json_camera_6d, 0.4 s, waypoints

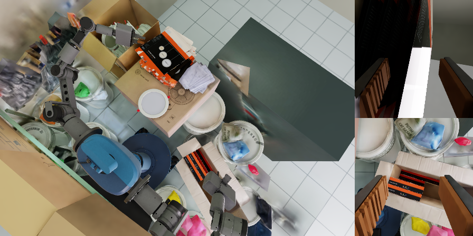R 199 270 871, 28 -17 95, 75 66 -10, 37. L -206 -458 1130, 95 17 27, 30 -25 -92, 38. Camera 1113, 1 -22 -98
{"right": {"position": [0.199, 0.270, 0.871], "rotation": [0.605, -0.733, -0.311, 0.746, 0.658, -0.100], "gripper": 0.037}, "left": {"position": [-0.206, -0.458, 1.130], "rotation": [0.088, -0.954, 0.288, 0.301, -0.250, -0.920], "gripper": 0.038}}

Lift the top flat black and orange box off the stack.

{"right": {"position": [0.200, 0.270, 0.871], "rotation": [0.605, -0.733, -0.311, 0.746, 0.658, -0.100], "gripper": 0.036}, "left": {"position": [-0.197, -0.447, 1.133], "rotation": [0.088, -0.953, 0.289, 0.301, -0.251, -0.920], "gripper": 0.024}}
